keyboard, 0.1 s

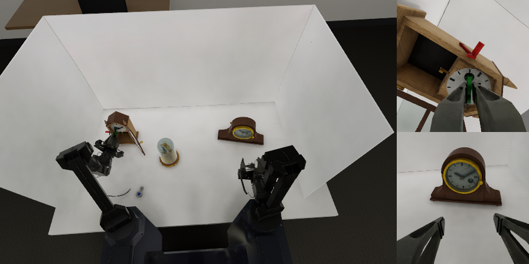R 230 942 427, -3 33 94, 100 0 3, 66. L -467 958 584, 2 4 100, -54 -84 5, 5. Camera 1092, -2 85 53, 100 2 0

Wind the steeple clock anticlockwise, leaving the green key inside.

L> d1 f1 l1 x5
